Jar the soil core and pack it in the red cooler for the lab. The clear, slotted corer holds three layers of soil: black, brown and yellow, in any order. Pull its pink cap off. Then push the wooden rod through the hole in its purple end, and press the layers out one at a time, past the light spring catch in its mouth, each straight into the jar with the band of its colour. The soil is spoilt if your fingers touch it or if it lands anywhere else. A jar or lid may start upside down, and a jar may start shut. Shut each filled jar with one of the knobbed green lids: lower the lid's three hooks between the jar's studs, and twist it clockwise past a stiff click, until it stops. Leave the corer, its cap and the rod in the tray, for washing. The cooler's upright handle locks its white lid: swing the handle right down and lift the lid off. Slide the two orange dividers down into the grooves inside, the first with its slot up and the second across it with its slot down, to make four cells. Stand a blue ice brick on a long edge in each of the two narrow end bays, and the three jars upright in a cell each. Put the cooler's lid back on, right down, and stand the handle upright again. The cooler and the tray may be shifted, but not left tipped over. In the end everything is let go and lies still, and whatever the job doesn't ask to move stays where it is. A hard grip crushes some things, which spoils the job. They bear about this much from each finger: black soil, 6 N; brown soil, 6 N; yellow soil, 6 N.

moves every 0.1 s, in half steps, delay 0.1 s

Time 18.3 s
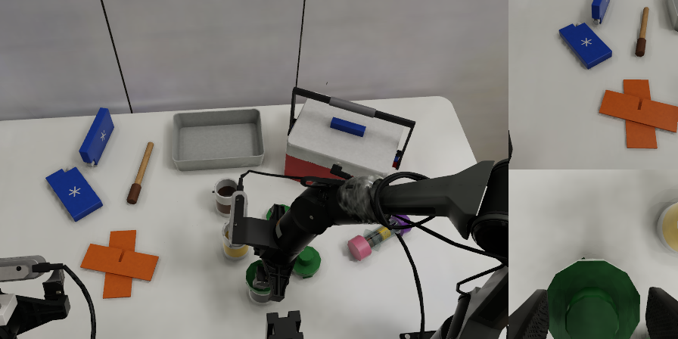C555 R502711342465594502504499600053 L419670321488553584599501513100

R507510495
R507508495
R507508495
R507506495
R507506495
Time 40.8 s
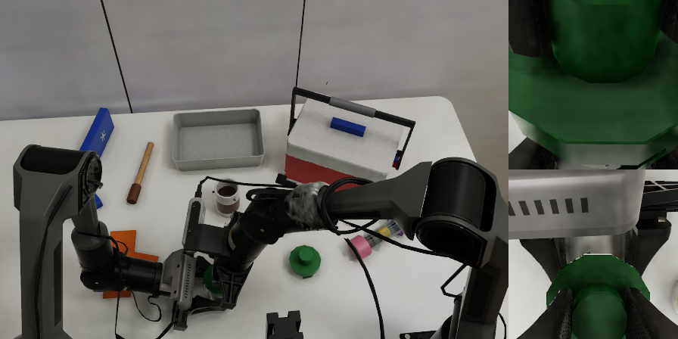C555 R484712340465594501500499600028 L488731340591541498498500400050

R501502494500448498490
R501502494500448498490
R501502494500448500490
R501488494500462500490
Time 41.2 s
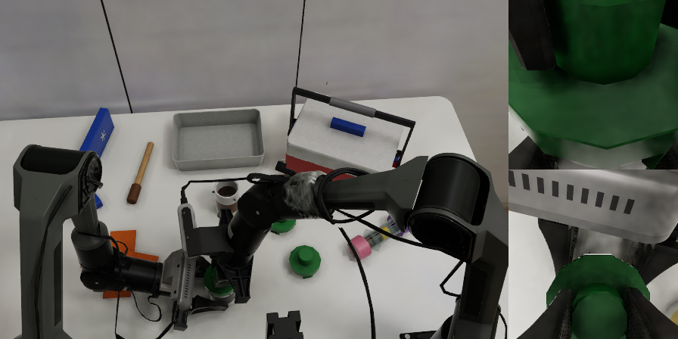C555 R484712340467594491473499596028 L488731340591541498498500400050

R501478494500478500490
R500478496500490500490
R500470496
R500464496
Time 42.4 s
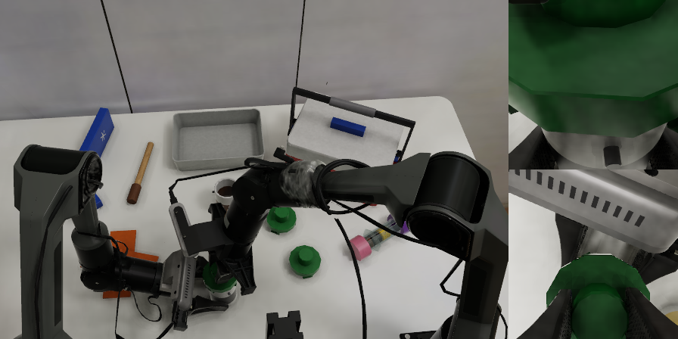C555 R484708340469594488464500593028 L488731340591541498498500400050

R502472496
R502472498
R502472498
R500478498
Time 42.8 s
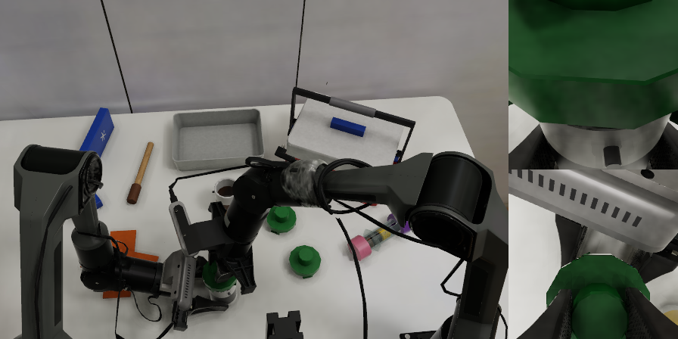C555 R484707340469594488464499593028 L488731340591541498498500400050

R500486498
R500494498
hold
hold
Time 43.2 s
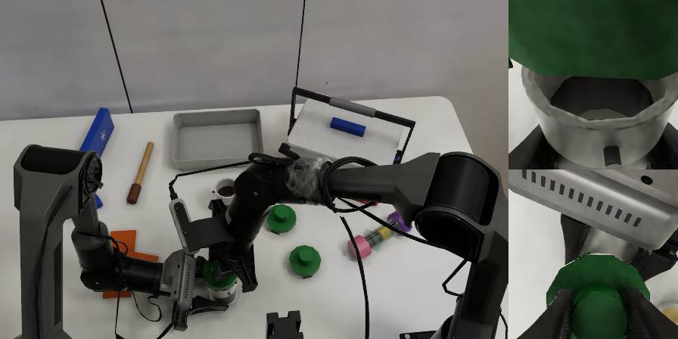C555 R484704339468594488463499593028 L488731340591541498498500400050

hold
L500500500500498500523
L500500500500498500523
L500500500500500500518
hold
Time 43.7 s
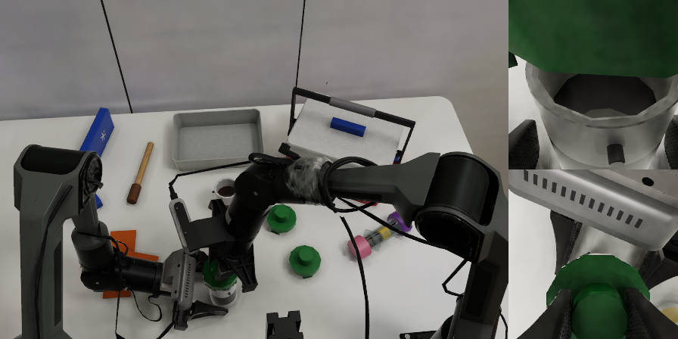C555 R484704339468594488463499593028 L488731340591541499499500400071

hold
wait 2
R522480498500496500490 L486494499
R545460494500492500490 L472488499
R561450490500488498490 L462482498
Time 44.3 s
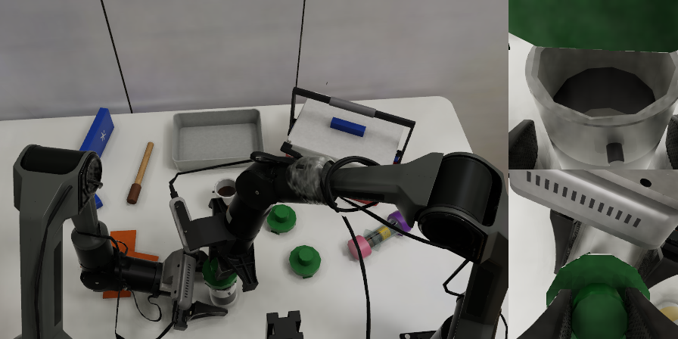C555 R486701339467594488462498593028 L486731341591541499498501400071

R578476487498484496490 L458480496
R588502486498484496490 L460480494
R594520485498484496490 L461480492
R565520488498488498490 L473486491
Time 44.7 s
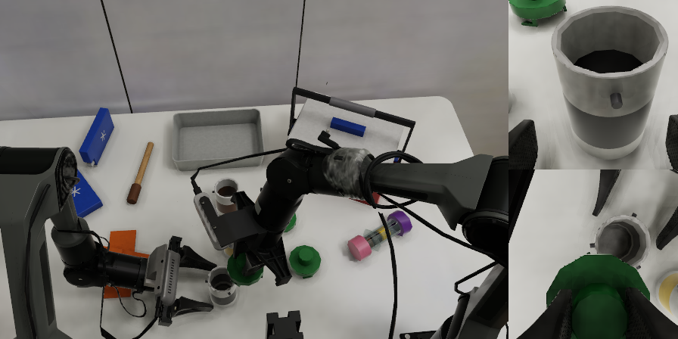C555 R500697337469594485455499589028 L480727342591541499499501400071

R545540492498488500490 L485492491
R535562493498488500490 L495496491
R537580495500488500490 L497496494
R524560498500492500490 L499498494
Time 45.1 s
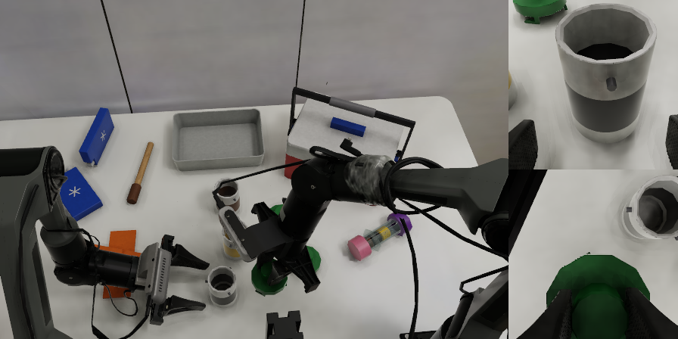C555 R507704335471594482448500586028 L478727341591541499498501400071

R516568502500492500490 L499498494
R512576501500490500490 L498498496
R512582499500490498490
R512572499500492498490
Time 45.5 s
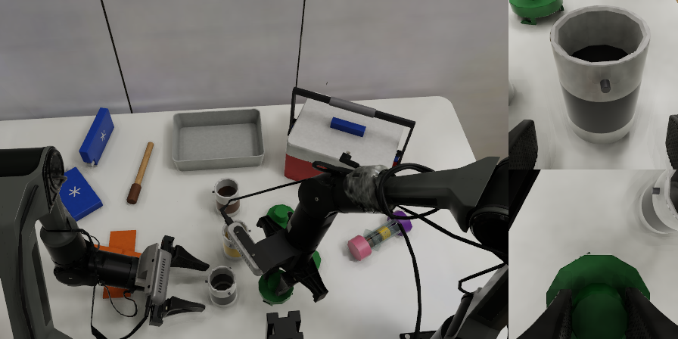C555 R509712335471594481444499583028 L478726341591541498498500400071

R508562501
R508554501
R508548501
R508542501
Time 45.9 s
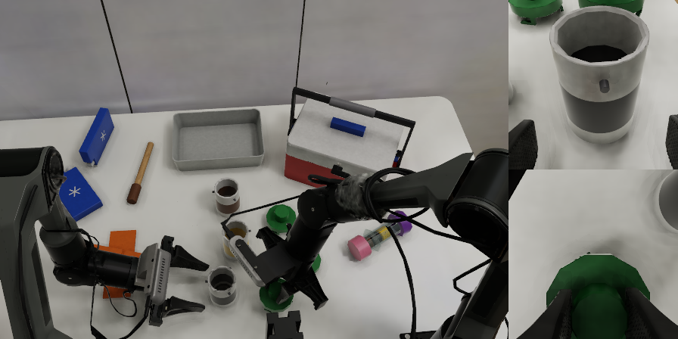C555 R509720335471594481442498581028 L478726340591541498498500400071

R508538499
R510536499
R510534499
R510534499
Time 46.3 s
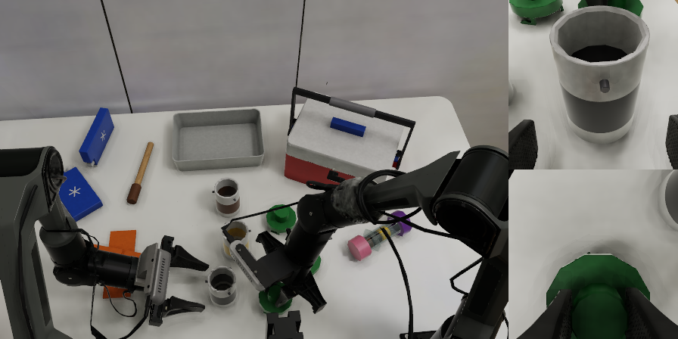C555 R509724335470594481442498581028 L478726340591541498498500400071

R510532497
R512526497
R512522497
R512518497
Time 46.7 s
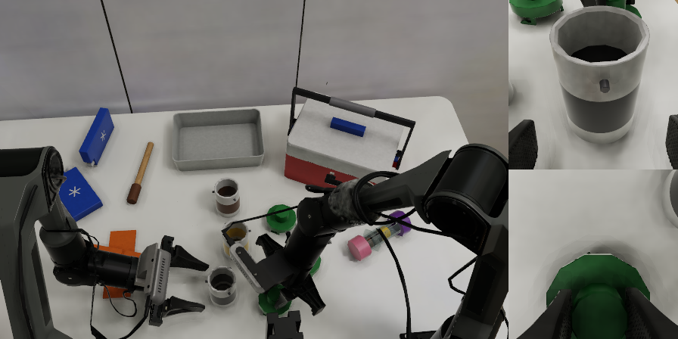C555 R509726335470594481442498581028 L478726340591541498498500400071

R512516497
R512516497
R512516497
R510514499
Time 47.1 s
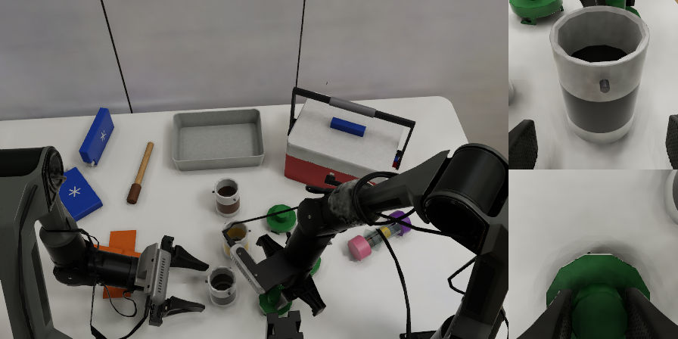C555 R509727335471594481442499581028 L478726340591541498498500400071

R506510499
R506508499
R506508499
R506504499498498498515 L500500500500500500491
R506500499498498498515 L500500500500500500491
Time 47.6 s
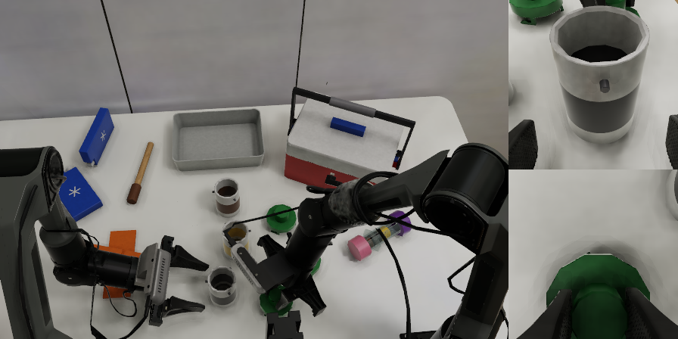C555 R509727335470594481442499582029 L478726340591541498498500400067

R516474500498498498512
R524442502
R524438498
R536450477
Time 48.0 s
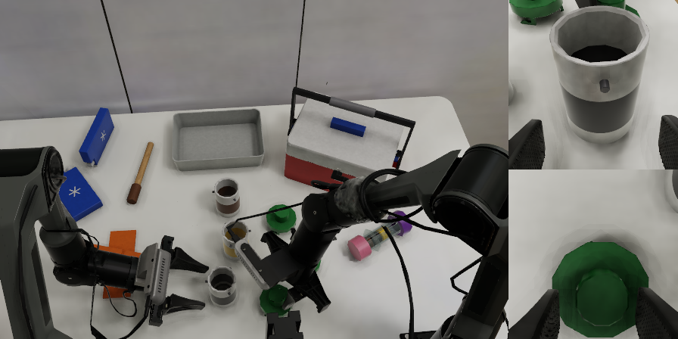C555 R512722336471594481442499582041 L478726340591541498498500400063

R550464459
R562472444
R547480454
R545482452
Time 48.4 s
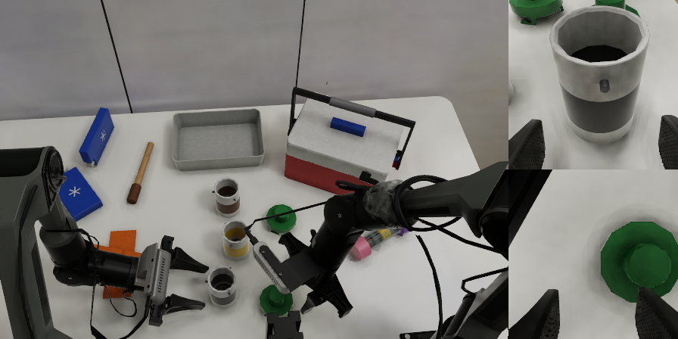C555 R521718330471594481443499582041 L478726340591541498498500400063

R549482446
R560482437
R547486450
R549478452
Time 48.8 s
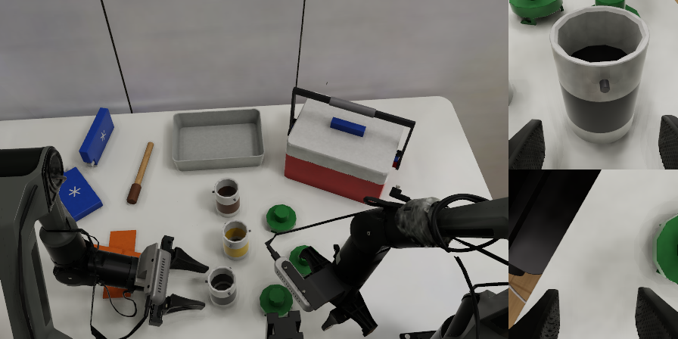C555 R528716322471594481443499582041 L478726340591541498498500400063

R553468451
R559464447502500500500
R546466464505502509500 L500470500
R530468483510506517500 L500440500
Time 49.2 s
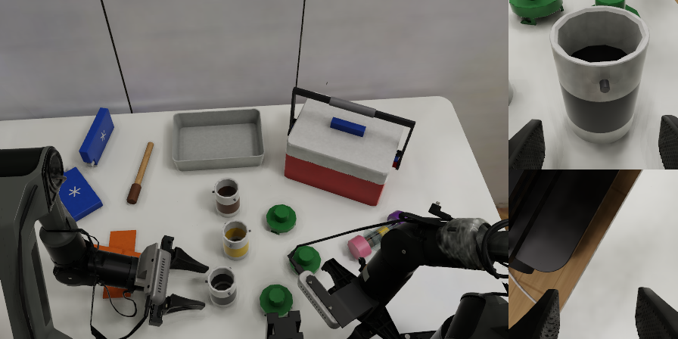C555 R537711314469593483443496582041 L478725341591541498498501400063

R518466496514506523500 L500420498
R510476499511506515500 L502442496
R508472505510508517500 L512442501500498500500
R505466509514510523500 L524432506502498500500
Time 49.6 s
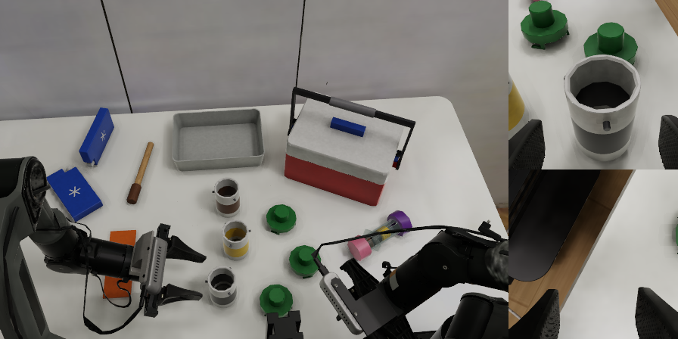C555 R538706314458590490447484583041 L477715341590543499498502400063

R505468507514510521500 L525434508504498500500
R503458510516512526500 L531452511514498505500
R501448514517518532500 L537470516527496513500
R500436520521520536500 L550482527536492520500
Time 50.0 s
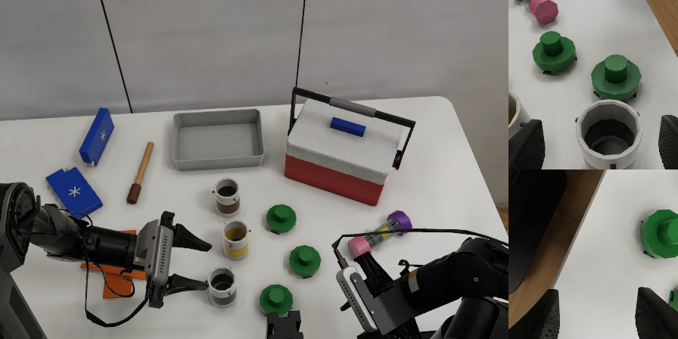C555 R538699317442582503458467584041 L482705342589546502498509400063

R502428522519524536500 L561490536538488524500
R502422526515526534500 L570494543534484523500
R501414528513526531500 L576496549528482523500
R500422526512522525500 L566492548522482518500
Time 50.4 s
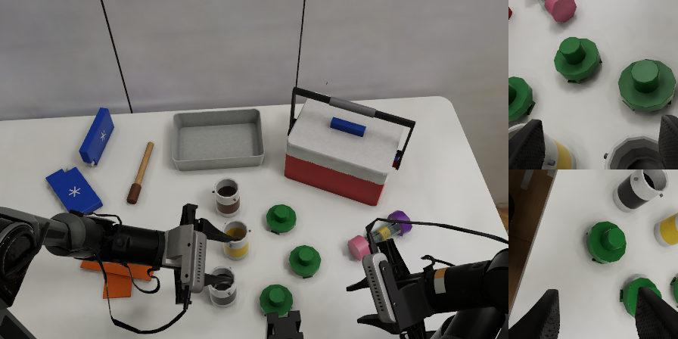C555 R538688320429568519477452585041 L493706346581557516500527404063

R500420526508522523500 L564490548517480516500
R502414526506522521500 L566490546513478515500
R501406528504524522500 L572490547511476515500
R500426518502518518500 L553494537507480511500
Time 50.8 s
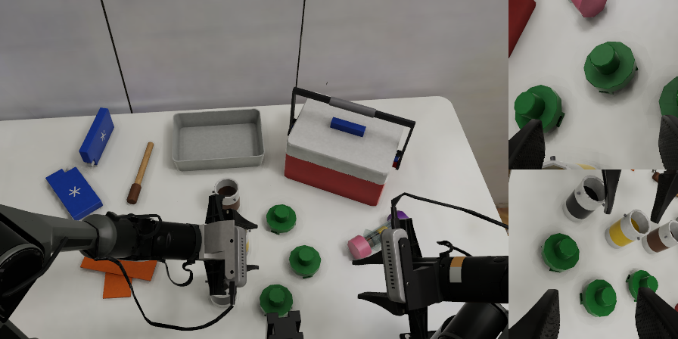C555 R538678325426560530491448585041 L502705351574562527505535407063

R502428520500518516500 L549498533501478510500
R504422524498522516500 L555500533497476512500
R505410531498526518500 L565498536495474514500
R504436522499518514500 L546498526495480508500
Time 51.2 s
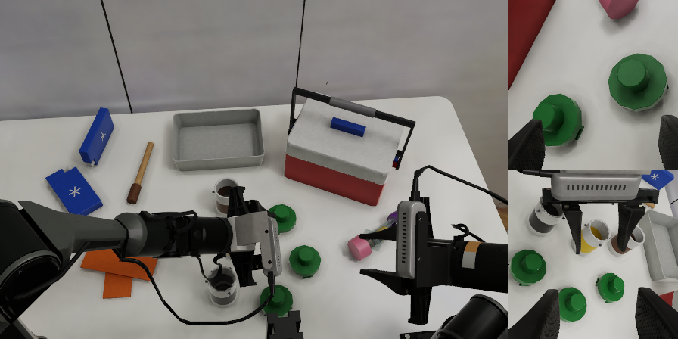C555 R539666329425553539506446584041 L510705356565567537514537408063

R509444529497524512500 L550500527489476507500
R518444542495532514500 L563502532483470508500
R517452538495528510500 L556500525485474507500
R524458542495532510500 L556500523480472504500
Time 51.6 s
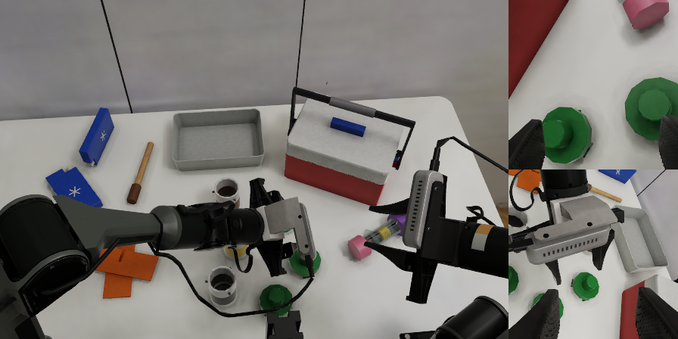C555 R540657335428549549521448583041 L518705361555572542524534409063

R531460551495540510500 L560500524474470504500
R540464562491548509500 L568500525468468503500
R546470565491550507500 L570500523464468501500
R548480563487548507500 L569502519462472498500
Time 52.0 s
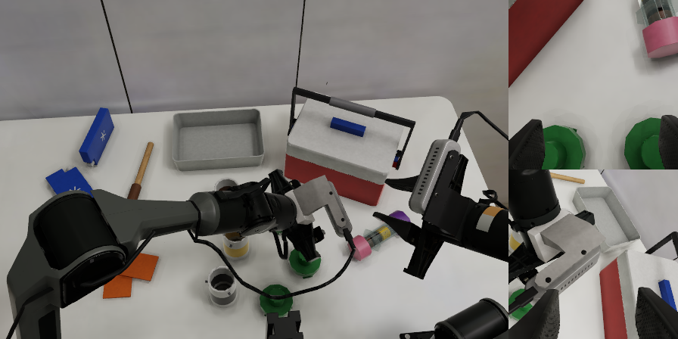C555 R545653343439549562542453578041 L528705366546579540540522411063

R548486561485548507500 L567504516460474496500
R549490559483546506500 L558530505468484497500
R549490559484544504500 L549556497476490498500
R538488546490534503500 L533556493486496499500
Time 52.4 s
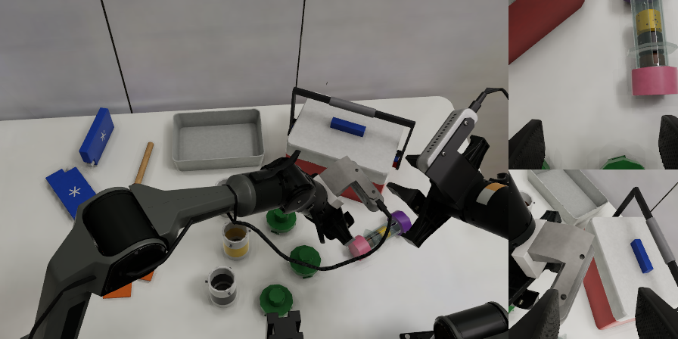C555 R554653354456555571564464568041 L538709369541586530553503415063

R536486544491530505500 L533546471494498497500
R534484545493528505500 L543530450
R536484548491528505500 L555526433501500494500
R523486532495520506500 L543520450
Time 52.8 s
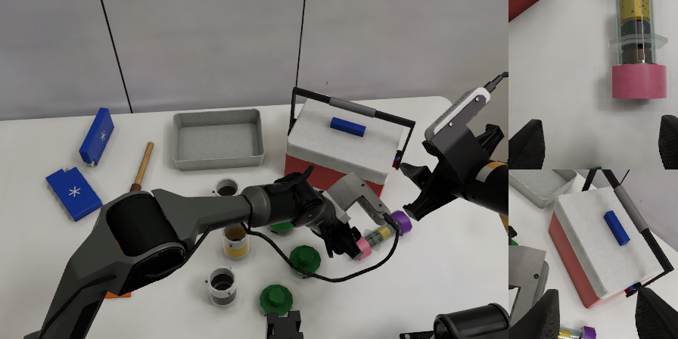C555 R559652360467559573574468559041 L541716364541587528555501416063

R534492539491526507500 L525512474
R547498551485534507500 L513504493
R561512552481540508500 L510500499
R562526544477542510500 L508500501
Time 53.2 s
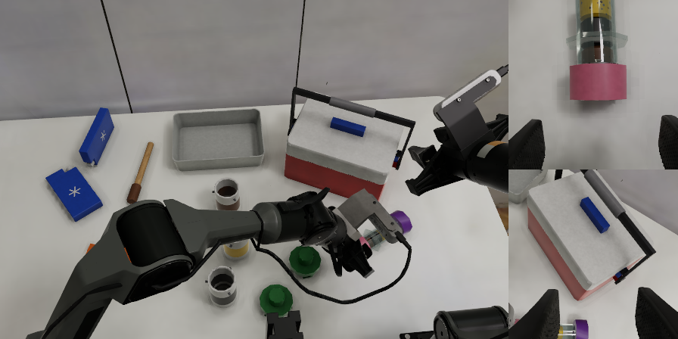C555 R566654369478565573585477547041 L545718358541587527554501416063

R562544526475540510500 L508502503
R559554514473538511500 L506502503
R542538504481526506500 L504500502
R533544495481524506500 L504498502
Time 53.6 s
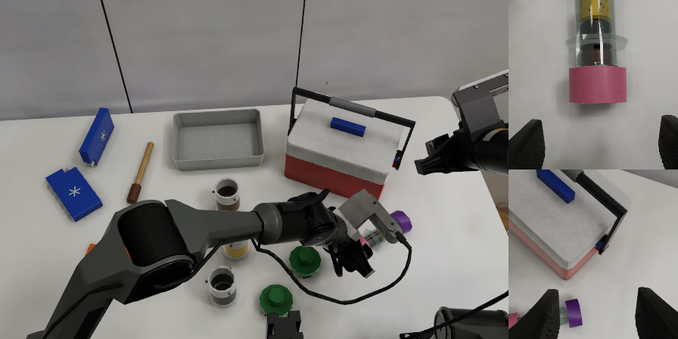C555 R575661372487573567594486532041 L545719359541587527554501416063

R529546491481522506500 L502498502
R531548491479524508500 L502498500
R523532492485516505500 L502496500
R519526492488514503500
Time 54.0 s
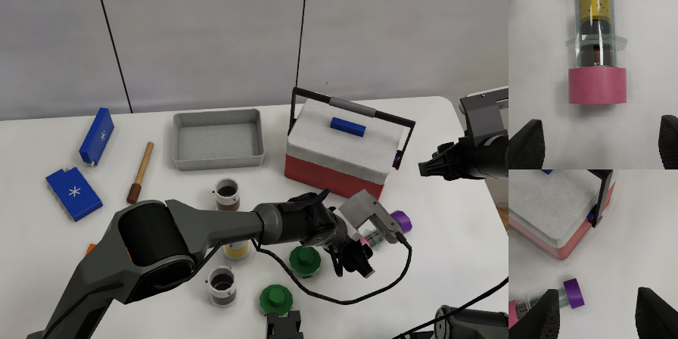C555 R579669371492580560598494521041 L545719359541587528554501416063

R517522492490512503500
R517524494488512503500
R515520493490512503500
R513518495492510503500
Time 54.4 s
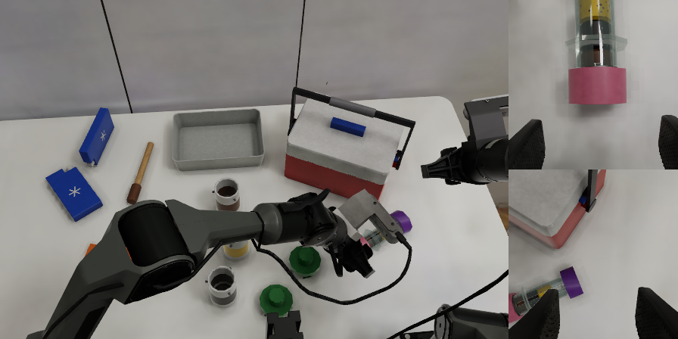C555 R581673371494583556599497516041 L545719359541587528554501416063

R513516493492510501500
R513514495492508501500
R513514495492508501500
R511512495494506501500
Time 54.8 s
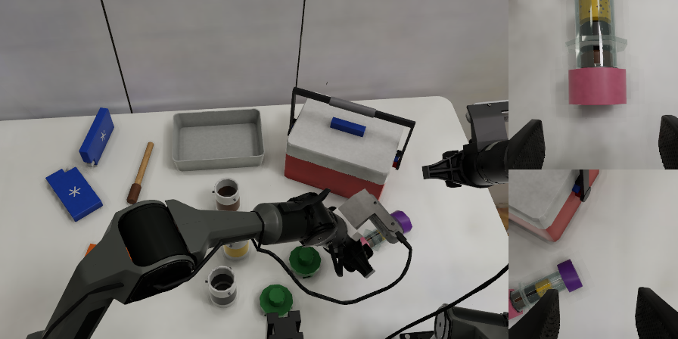C555 R583675370495584553599499512041 L545719359541587528554501416063

R507506495496504500500
R504502496
hold
hold
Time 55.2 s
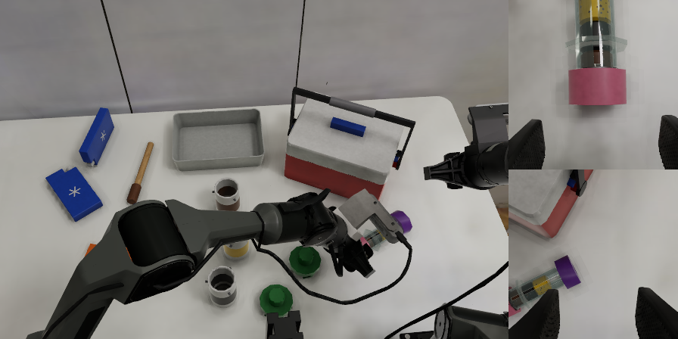C555 R584676370495585552599499510041 L545719359542587528554501416063

L511520509500502500500
L519536516500504500500
L523546516500506500500
L515542511
L513536507
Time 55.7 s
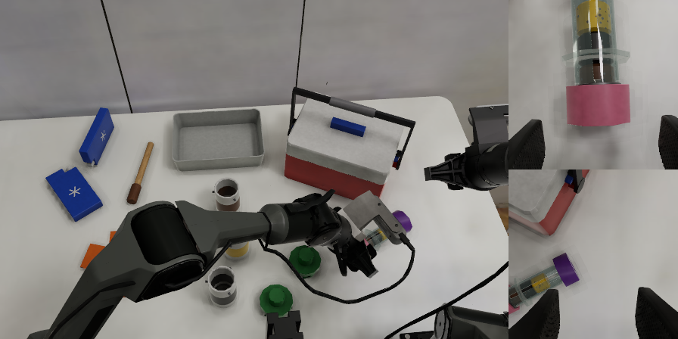C555 R584677369496586551600499510041 L548723361542587527552501415063

L515528507
L516526505
L512524505
L510524503
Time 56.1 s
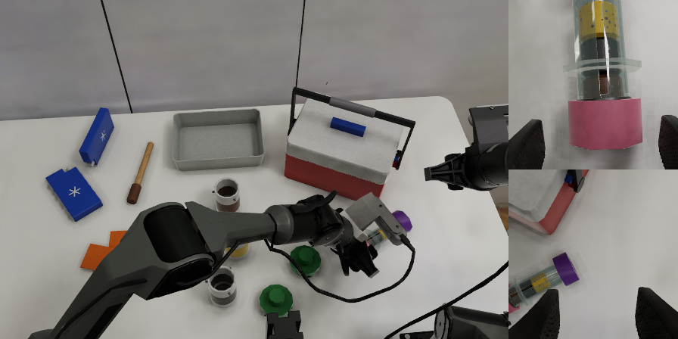C555 R584677369496586551600499510041 L550727363542587527552501415063

L510522503
L510522503
L510520503
L506514501
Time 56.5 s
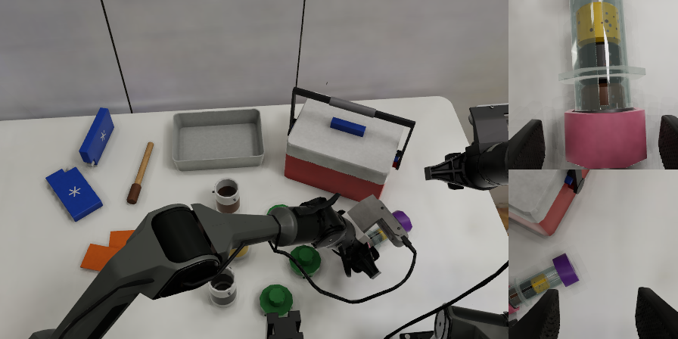C555 R584676370496586551600499510041 L551730363542587527552501415063

L504510498
L502508498
L502508498
L502508498
L500508498
L500506498
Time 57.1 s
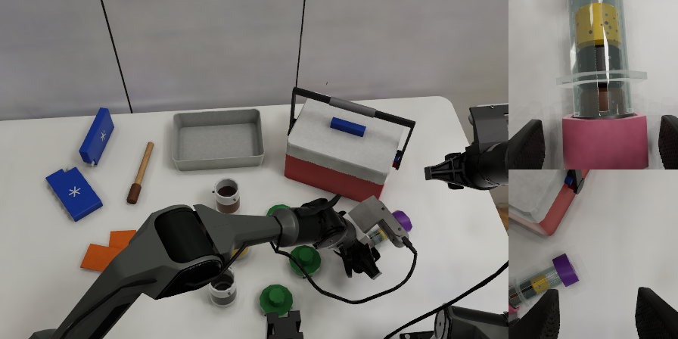C555 R584676370496586551600499510041 L552731363542587527552501415063

hold
hold
hold
hold
R500500500500500500526 L498502500500502500460
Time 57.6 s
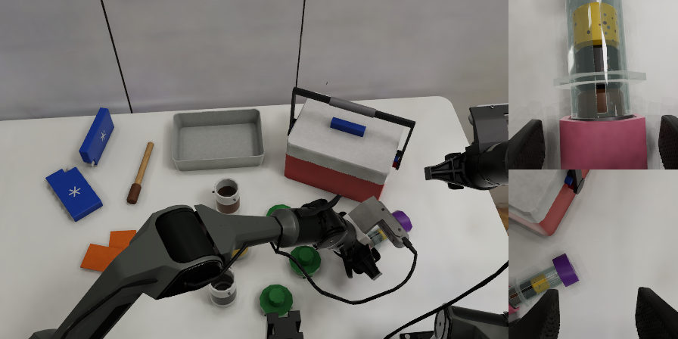C555 R584676370496586551600499510041 L552731363543586527552501415063

R500500500500500500526 L498502500500500500460
R500500500500500500513 L498502500500500500460
L498502500500500502460
L498502500500500502460
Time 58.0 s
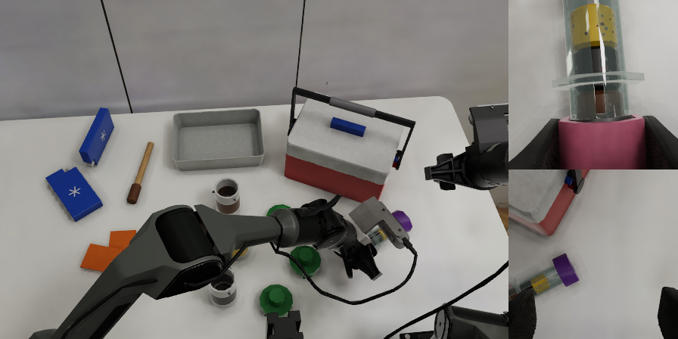C555 R584676370496586551600499510067 L552731363543586527551501414042

L498502500500500502460
hold
R482498498504488496500 L492472499
R466496497507476493500 L484444497500500500490
R464498497507474491500 L484434497
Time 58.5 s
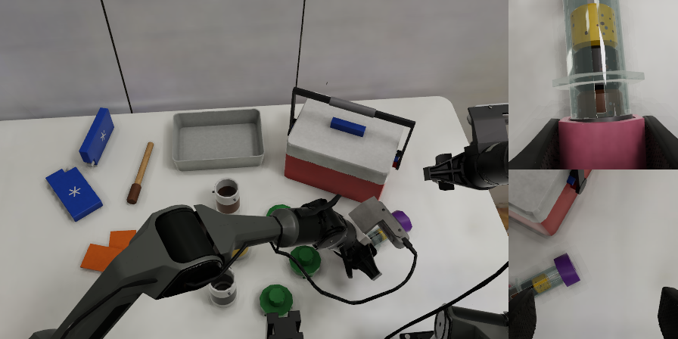C555 R583676370495586551599498513067 L551730363542587526551501414042

R466498497509472491500 L467428493503500492490
R466494497513472489500 L450430493505498486490
R462490496515470489500 L438430492507498485490
R474492498511480491500 L466442499507498485490
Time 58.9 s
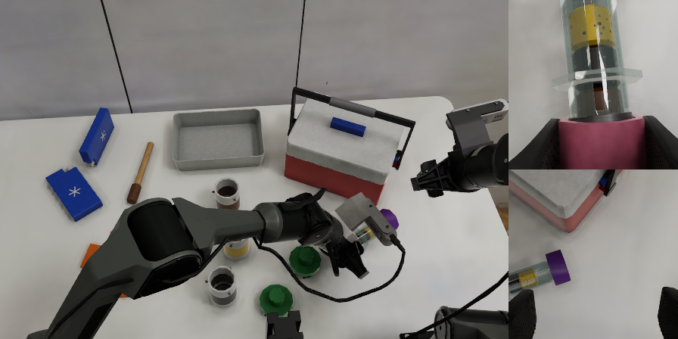C555 R575677369490585552595493530067 L541723360541587526553500415042

R476492498511480491500 L468440499508498483490
R472492497511476491500 L458438496510498481490
R466492497513472489500 L444434493510500479490
R476494498513478493500 L466444499510500483490
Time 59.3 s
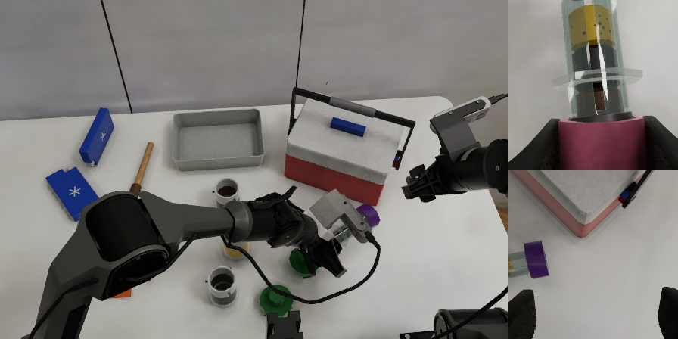C555 R571676368487584553591488540067 L533719358544585528554499416042

R474494498513478493500 L466444501510500483490
R470492497513476491500 L456440498510498481490
R462490496513472491500 L444436495510498481490
R456490496515466487500 L442436495510498481490
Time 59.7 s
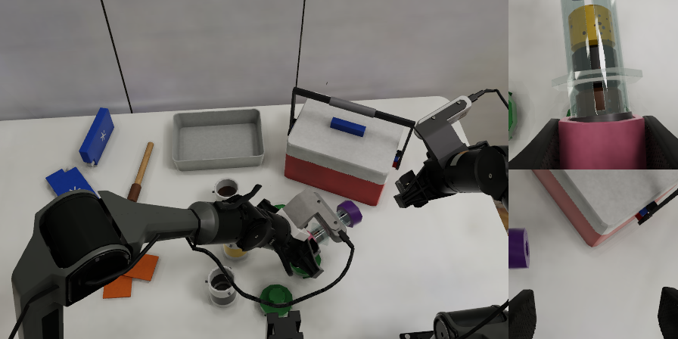C555 R565675368483582555582482554067 L522713356550582529554497416042

R448490495517460486500 L440436498512496481490
R444488495519456486500 L442438499512496481490
R442488495519454486500 L442440499512496483490
R446488495519458488500 L438442498512498483490
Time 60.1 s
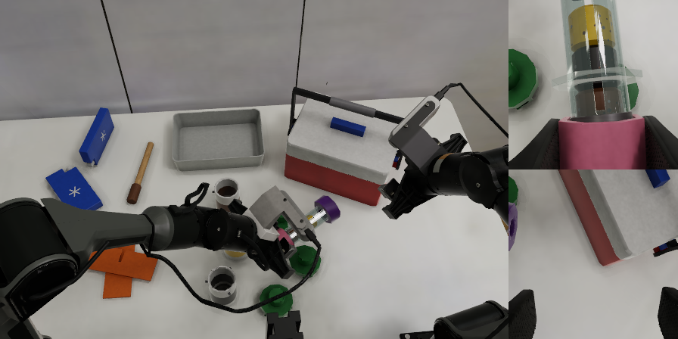C555 R557674367476580555568473568067 L512706354554578531555495417042

R452490495517462488500 L432442498511498485490
R460492496515468489500 L436448496511498487490
R462492496513470489500 L437448490507498487490
R462492498513470491500 L435448484507500485490
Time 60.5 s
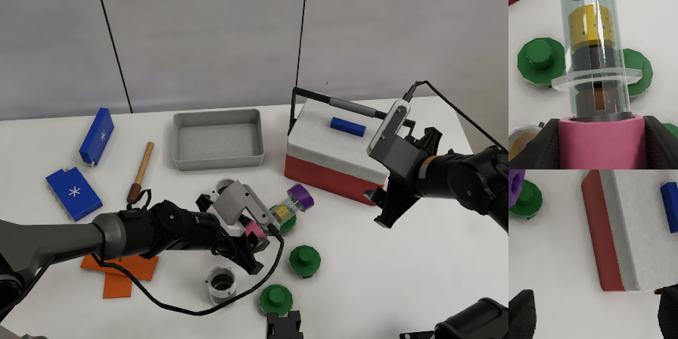C555 R550673365470577556550463578067 L500699354558572537557496418042

R460490500515468491500 L433448482505502484490
R472490503513478495500 L459460484505504488490
R470490503511478495500 L459460484505502488490
R464488501511476495500 L447458483505502488490
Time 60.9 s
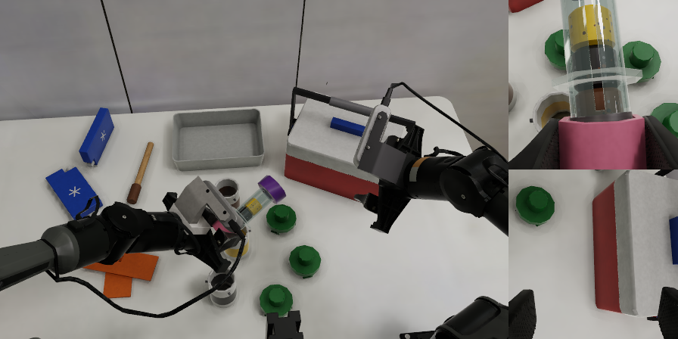C555 R545672364465576555536457583067 L489694352562568540559494420042

R458488500513470493500 L434454480507502489490
R470490501511478495500 L457464484507504491490
R462488500513474493500 L485476487505506494490
R450488499513466491500 L501484490502508496490
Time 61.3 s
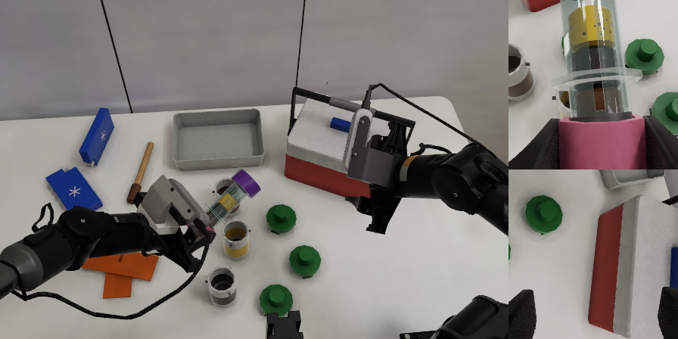C555 R540671364461576553522452585067 L479689351564564543561492421042

R438486498517458490500 L505486492502506498490
R436486496517454488500 L507486495504506498490
R434486494517452490500 L506486497504504496490
R434486494517452490500 L506488499
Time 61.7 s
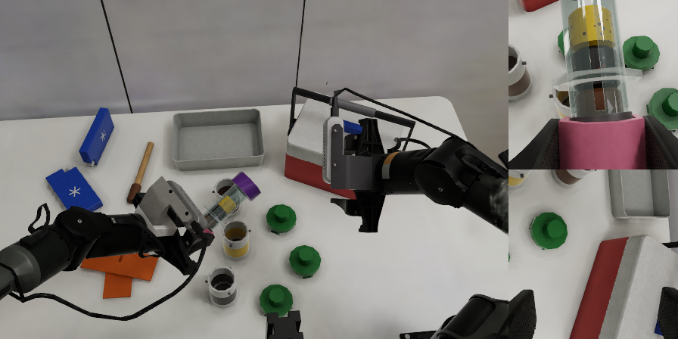C555 R531670363456576548498445584067 L479688350565564541559493419042

R434486494517454490500 L504490500
R434486494517454490500 L504492500
R434484494515454489500 L502494500
R434486492515454487500 L502496502
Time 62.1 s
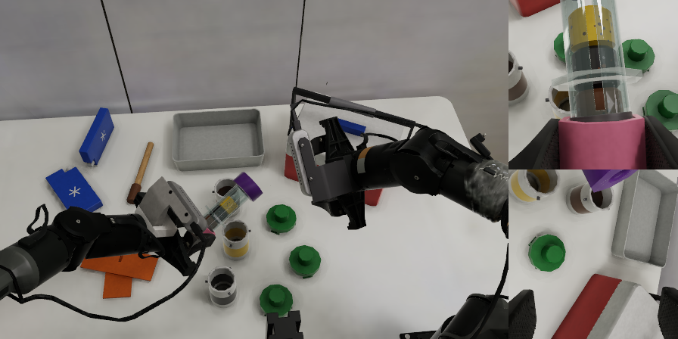C555 R519670362450577540468441574067 L480687349566563541558493419042

R456492494511468493500 L502496504
R465496491509472493500
R465496491507474493500
R463494492507472493500
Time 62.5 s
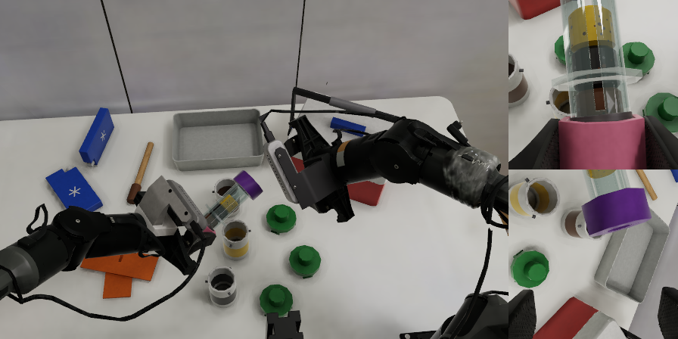C555 R513669362447577536453439564067 L480687350566562541558493419042

R474496494505480494500
R481496492504484496500
R481498492502486496500
R479496492502486496500
